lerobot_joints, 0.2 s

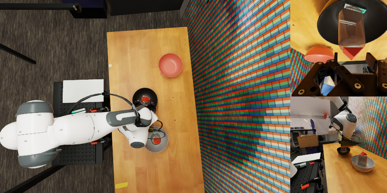R joints 13 12 -6 -134 74 132 -134, 511 187 136, 11 70 -70, -99 16 0, 64. Camera 502 87 1246, 0 11 -99, 100 1 1
{"j1.pos": 12.6, "j2.pos": 12.0, "j3.pos": -6.0, "j4.pos": -134.4, "j5.pos": 74.0, "j6.pos": 132.4, "j7.pos": -133.7, "grip.pos": 73}

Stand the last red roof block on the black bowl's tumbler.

{"j1.pos": 11.3, "j2.pos": 2.5, "j3.pos": -9.4, "j4.pos": -136.5, "j5.pos": 64.2, "j6.pos": 127.5, "j7.pos": -125.5, "grip.pos": 76}
